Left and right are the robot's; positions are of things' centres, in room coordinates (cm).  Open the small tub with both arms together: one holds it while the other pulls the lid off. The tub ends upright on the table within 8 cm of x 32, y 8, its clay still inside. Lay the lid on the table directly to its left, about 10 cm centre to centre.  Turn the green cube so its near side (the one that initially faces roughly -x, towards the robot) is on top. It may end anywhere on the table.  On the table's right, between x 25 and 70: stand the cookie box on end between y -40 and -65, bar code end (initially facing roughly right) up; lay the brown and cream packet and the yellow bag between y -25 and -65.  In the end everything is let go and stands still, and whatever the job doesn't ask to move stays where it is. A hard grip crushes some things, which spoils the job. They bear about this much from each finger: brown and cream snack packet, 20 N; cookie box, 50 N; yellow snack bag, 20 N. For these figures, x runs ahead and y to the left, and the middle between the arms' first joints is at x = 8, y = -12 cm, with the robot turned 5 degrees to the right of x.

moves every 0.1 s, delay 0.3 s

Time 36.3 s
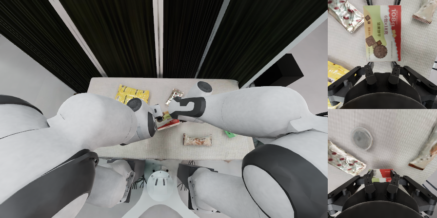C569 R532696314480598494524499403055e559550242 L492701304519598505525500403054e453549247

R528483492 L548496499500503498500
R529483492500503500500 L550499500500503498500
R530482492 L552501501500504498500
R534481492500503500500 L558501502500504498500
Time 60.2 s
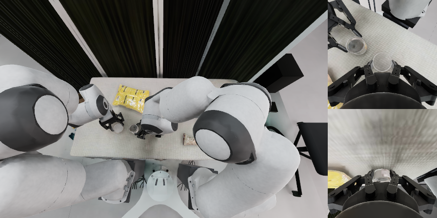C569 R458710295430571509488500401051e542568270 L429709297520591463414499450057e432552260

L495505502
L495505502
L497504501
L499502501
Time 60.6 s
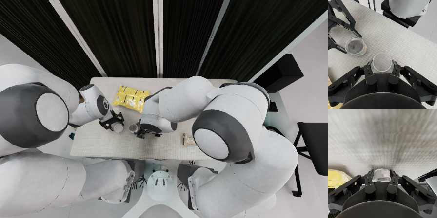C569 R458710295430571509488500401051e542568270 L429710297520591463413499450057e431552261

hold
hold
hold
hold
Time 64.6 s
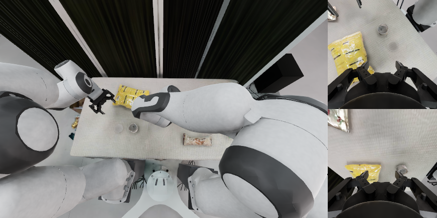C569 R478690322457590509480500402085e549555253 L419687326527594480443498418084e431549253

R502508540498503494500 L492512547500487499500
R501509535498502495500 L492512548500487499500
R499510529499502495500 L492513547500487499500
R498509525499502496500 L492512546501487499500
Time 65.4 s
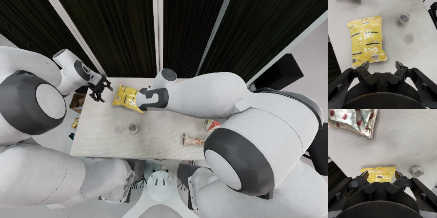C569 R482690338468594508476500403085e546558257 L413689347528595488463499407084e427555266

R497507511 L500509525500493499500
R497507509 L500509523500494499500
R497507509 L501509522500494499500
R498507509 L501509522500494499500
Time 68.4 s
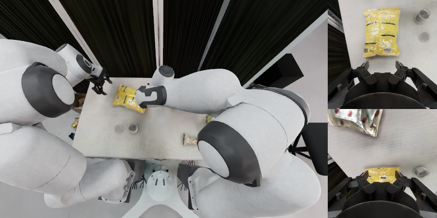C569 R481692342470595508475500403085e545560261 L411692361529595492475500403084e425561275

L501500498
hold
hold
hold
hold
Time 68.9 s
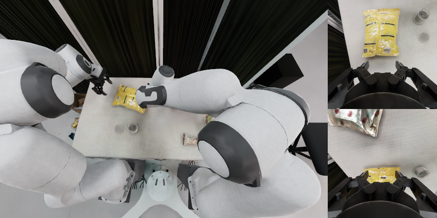C569 R481692342470595508475500403085e545560261 L411692360530595492475500403084e425561275

R500513501 L500513501
R500525502 L500525502
R500539503 L499539503
R499549506 L498550505
R498549508 L498550507
R496544509 L497545507
R494537511502498501500 L497539509
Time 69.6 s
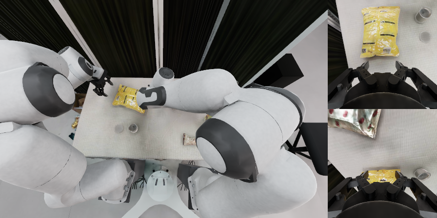C569 R482698340471595506474499403085e544563264 L412698359529595492476499403084e425562277

R491530513502498502500 L498531510
R489525513503498502500 L499526511
R487520513503498502500 L502520510
R484516512503498502500 L504517509
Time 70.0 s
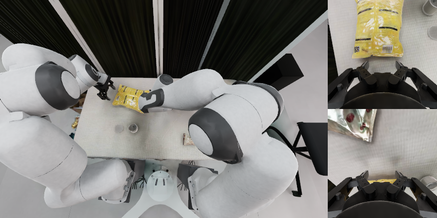C569 R483709340472596506473498404085e542568270 L412709358529595491476498403084e424567283

R482512511503498502500 L506513508
R481509511503498502500 L506510507
R483508511502498501500 L505509506
R484507511 L506508505
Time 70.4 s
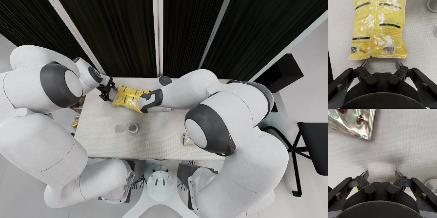C569 R481712341471596506474498404085e541571273 L414712358529595491476498403084e423569285

R485508511 L507508503
R487508509 L507508502
R490508508 L506508502
R491508508 L504507502
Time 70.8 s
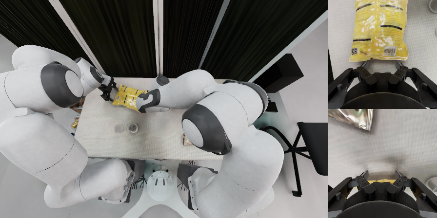C569 R478712342471595507475499403085e539572273 L416712359529595491475499403084e423569285

R493507507 L504507502
R493507507 L503507502
R493507507 L503506502
R493507507 L502506502
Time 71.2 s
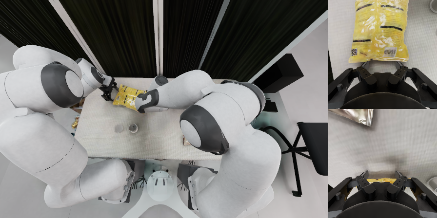C569 R477713343471595507475499403085e538573273 L417713359529595492475499403084e424569285

R493506506 L501504502
R494504505 L501503501
R495503503 L501502501
R495503503 L501502501
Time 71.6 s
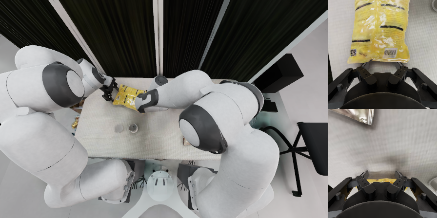C569 R476714344471595507475499403085e538573274 L417714359529595492475500403084e424569285

R495503503 L501502501
R495503503 L501502501
R495503503 L501502501
R495503503 L501502501
R495503503 L501502501
R495503503 L501502501
R495503503 L501502501
R495503503 L501502501
R495495503 L501495501
R494487503 L502487501
R494477503 L502477501
R495468502 L502467499
R496455500 L503454496
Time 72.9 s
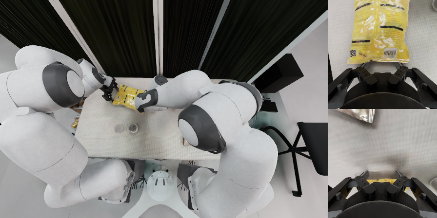C569 R476713344471595507476499403085e538573274 L417713359529595493475500403084e424569285

R497445498 L503443493
R497441497 L502437491
R498440494 L502437488
R499456492 L503452485496499501500
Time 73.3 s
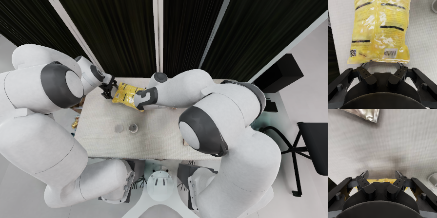C569 R476706346471595506476499403085e538570271 L417707362530595494474502403084e425567283

R500472491 L504468484496499501500
R501485491 L504481483495498501500
R501493492 L504489482495498501500
R501495492 L504490482495498501500
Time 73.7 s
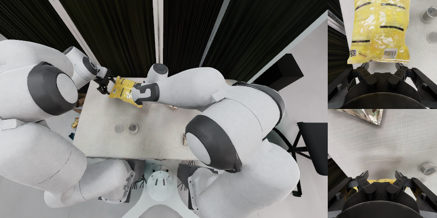C569 R475693347470595507476499403085e540565265 L417694364531595496473504404084e426562277

R500494494 L503490483496498502500
R500494496 L503489486496498502500
R499494499 L502489489498498501500
R499496501 L503492493
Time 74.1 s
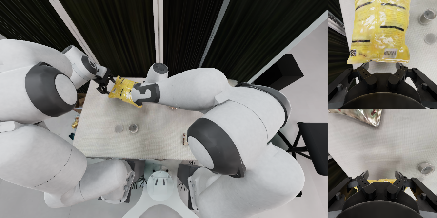C569 R475693345471595506476499403085e541563263 L417694362531595493473502404084e426561276

R498499502 L503496496
R498501502 L503500497
R497502503 L503502498
R497501503 L503502499
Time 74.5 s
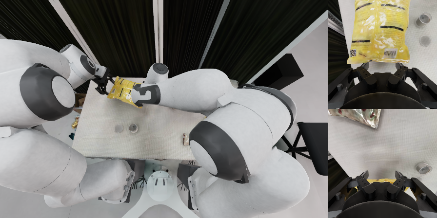C569 R476691344471595507476499403085e541562262 L417691360530595493475500403084e427559274

R497501503 L503502500
R497501504 L502501500
R497501504 L502501500
R497501504 L502501500
R497501504 L502502500
R497501504 L502501500
R497501504 L502501500
R497501504 L502501501
R497501504 L501501501
R497501504
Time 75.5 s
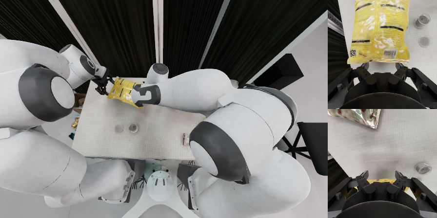C569 R476691344471595507475499403085e541562262 L417691359530595492475500403084e427559273

R497501504
R497501504
R497501504
R508501504 L511501501
R519501505 L522501501
R534501506501499501500 L536501501500499500500
R545500506501497501500 L548501500
R547498504501497501500 L550501499501498499500
R548496501501497502500 L552500497
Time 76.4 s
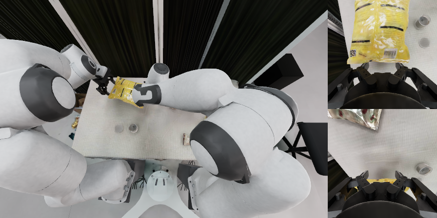C569 R479692345471596507475499403085e543562262 L420691359530595492476499403084e428559273

R546495499500497502500 L551500496501498499500
R545495497500497503500 L550500495
R546494497500497503500 L551500495501498499500
R546494496499497503500 L552500496
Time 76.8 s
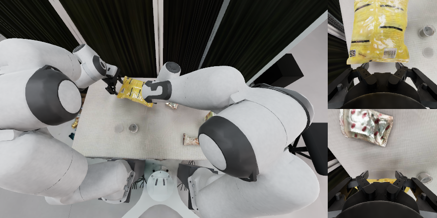C569 R494693347472596507477501403085e547560262 L435691360529595492477499403084e432558273

R545493496499497503500 L551500497502498498500
R545493496499497503500 L551500497502498499500
R544493496499497503500 L551500498
R544494496499497503500 L551500498502498499500
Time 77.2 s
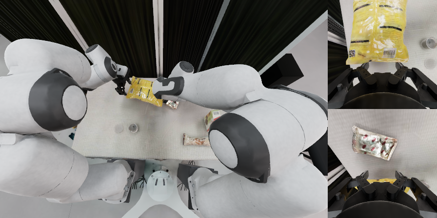C569 R509693348472596507479501402085e552559260 L449691359529595492479498402084e436557272

R544494496499497503500 L552500499502498498500
R544494495499497503500 L552501500502498498500
R544494495499497503500 L552501500
R544495495499497503500 L552501501502498499500
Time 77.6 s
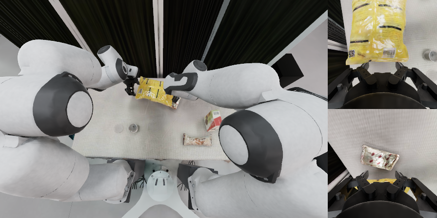C569 R524693350472596507481501402085e557557259 L464691358529595493482498402084e440557271

R544495495499497503500 L553501502
R543496494499497504500 L553502504502498498500
R542496494498497504500 L553503505502498498500
R541496494498497504500 L553503507502498498500
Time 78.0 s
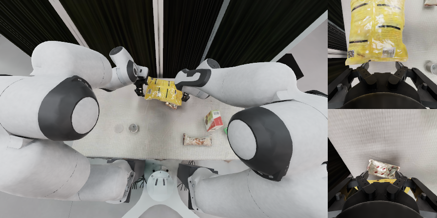C569 R539692351473596507483502402085e562557259 L478691357529595493483498401084e444557271

R541496496498496504500 L553504510502498498500
R541496497499496504500 L554505512502498498500
R541496497499496504500 L555505514502498498500
R541498497498496504500 L555506515502498498500
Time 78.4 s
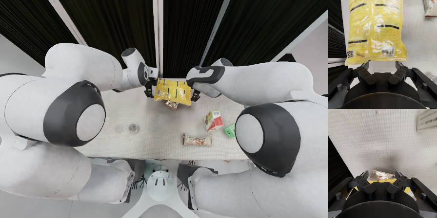C569 R554692351473596506484501401085e566557258 L492690354529596494485498401084e448557270

R541499497498495504500 L555506516502498498500
R541500498498495503500 L555507517502498499500
R541502498498495503500 L555507518503498499500
R541503498497495503500 L556507519503498499500
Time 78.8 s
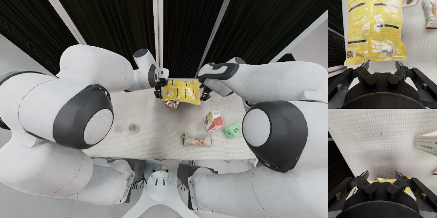C569 R569691351472596506485502401085e570557258 L507690353530595494487497401084e452558271

R542504498497494504500 L556506519503498499500
R542504498497494504500 L556506520503498499500
R542505498497494504500 L556506520503498499500
R542505497498495504500 L557506521503498498500
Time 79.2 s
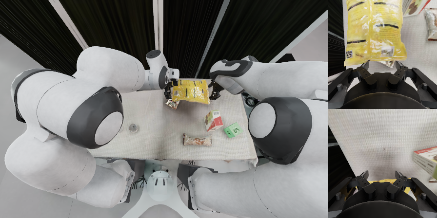C569 R584690352473596506487502401085e574558259 L521690352529595494489497401084e457561273

R541505497498495504500 L556506522504498498500
R541508497498495504500 L556509522504498498500
R541512497497494504500 L556513522504498498500
R540515497497494504500 L555515523504498499500
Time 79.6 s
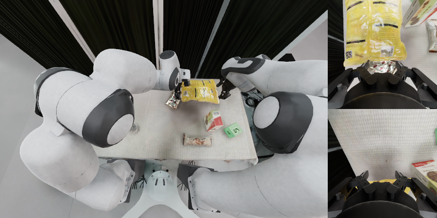C569 R599690353472596505489502401085e579561262 L536690351529595494491496400084e463564275

R538522497497494504500 L553522524504498499500
R536527497498495504500 L551528525504498498500
R533531497498495504500 L548531526504497498500
R521525496498495505500 L536525526504498498500
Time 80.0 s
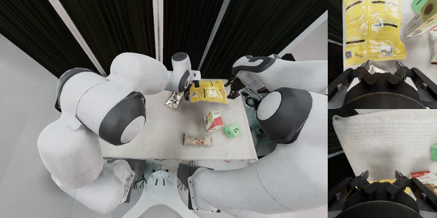C569 R613692354473596505491502400085e584565265 L550692350529596494493496400084e469569278

R512527495497496505500 L528527527504498498500
R506526494497496505500 L521527527505499498500
R502526494498496504500 L518527527505499498500
R501525493498496504500 L516525526505499498500
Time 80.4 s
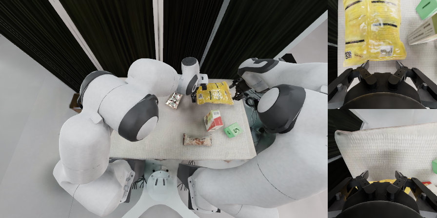C569 R623700355473596504492502400085e589570270 L560700349529596494494496400084e476576281

R501522492499496504500 L516522525505499498500
R501516492499496504500 L514516525505499498500
R500514491500496504500 L512513525505499497500
R498513492500496504500 L510512526505499497500
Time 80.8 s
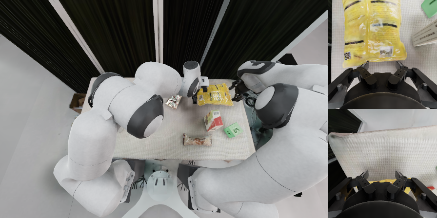C569 R625706356472596502492500400085e592574273 L562706350528596494494495400084e479580283

R497513491500497504500 L509512525505499497500
R496514491500497504500 L508513525505499497500
R496515491500497504500 L508513525505499497500
R496513492500497504500 L508512525505499497500
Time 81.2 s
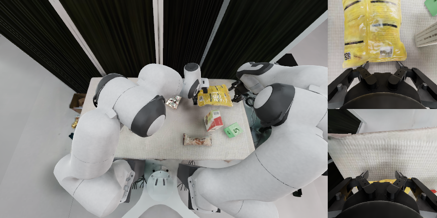C569 R626709356472596502493500400085e593577274 L563709350528596494494495400084e480583284

R496510492500497504500 L507509525505499497500
R496507492501497504500 L507506525505499497500
R496505492501497504500 L507504525505499497500
R496504492501497504500 L507503525505499497500
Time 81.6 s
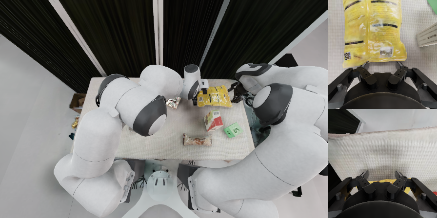C569 R626711355472596501493499400085e593578275 L564712350528596494495495400084e480584285

R495504492501497504500 L507503525505499497500
R495504492501498504500 L506503525505499497500
R496503493500498503500 L505503522504500498500
R496501494 L502503517503500499500
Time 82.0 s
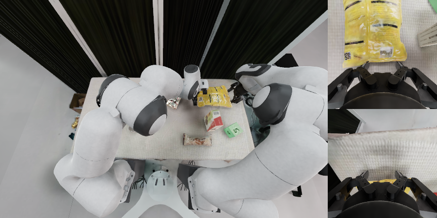C569 R626712355472596501494500400085e593578275 L564712351529596495495496400084e481585286

R496499495 L500501511
R496498496 L499500507
R496498497 L500498503
R497498497 L500498500
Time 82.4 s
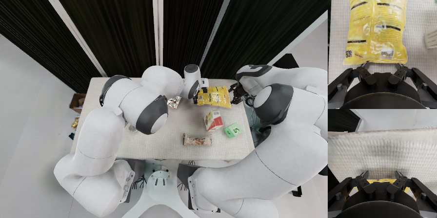C569 R626713354470595502496501400085e594579275 L566713355530595498495499400084e481588287

R497498498 L501498499
R498498498 L501498498
R498498499 L501498498
R498498499 L501498498
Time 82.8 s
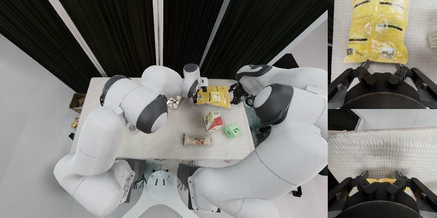C569 R625713354469595501496500400085e594579275 L565713357530595498495500400084e481588287

R498498499 L501498498
R498498499 L501498498
R498499499 L501498498
L501498498
L501498498
L501498498
L501498498
R510500499 L490497498
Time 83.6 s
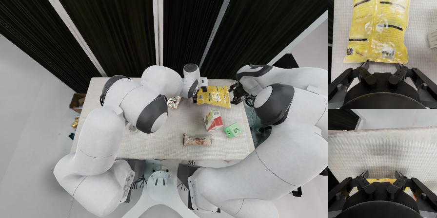C569 R625713353469595501496500400085e594578275 L565713357530595498495500400084e481588287

R521499499 L479497499
R527488499 L473485499
R534477502 L467474497
R535455504 L468452494
R533437505501500497500 L470435491
R530432504501500496500 L473431486497501501500
R527435502500500495500 L474433484497501502500
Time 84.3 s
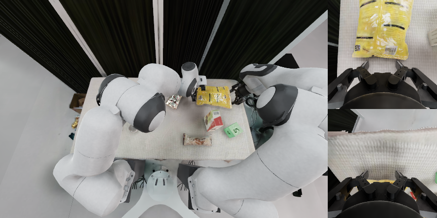C569 R628708352466594500496499400085e595576272 L562708360532595501496502400084e478584286

R525458500499501495500 L476457482496501502500
R523481499498502495500 L478480482495500502500
R522498499498502495500 L480499483495499502500
R522507500497503495500 L482508485495499502500
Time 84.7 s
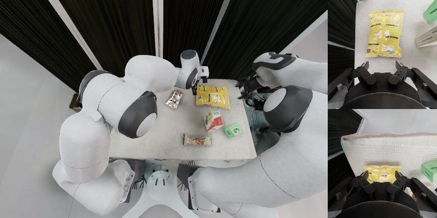C569 R630687353465594502498502400085e593570267 L560687361533594502495504400084e473574281

R522508500497503495500 L483509487495499502500
R519507502498502496500 L485507489496499502500
R515504505500501497500 L487503491496499501500
R509502507 L491499494
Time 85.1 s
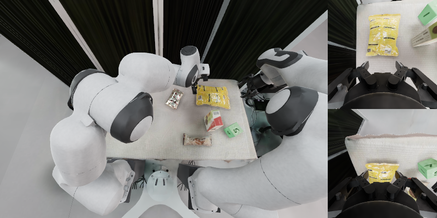C569 R632685352466594501497500400085e592568266 L558686359532595501494503400084e471571279

R505501506 L495497496
R501500504 L499496498
L501498499
hold
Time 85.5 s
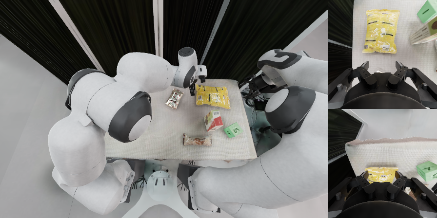C569 R636686353468595501496500400085e593570267 L554687357531595498496499400084e471570279

L501502500
R498500500 L500502501
R498500499 L500502501
R498500499 L501501502
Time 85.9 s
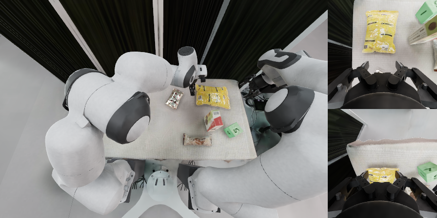C569 R636687353469595501496500400085e593570267 L554686356531595498496499400084e470570278

R498500499 L501501502
R498500499 L501501502
R498500499 L501501502
L501501502
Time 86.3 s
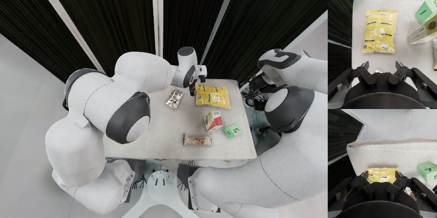C569 R636687353469595501496500400085e593570267 L554686356531595498495499400084e470570278

L501501502
L501501502
L501501502
L501501502
L501501502
R500498499 L501501502
R500498500 L501501502
R500498500 L501501502
R500498500 L501501502
L501501502
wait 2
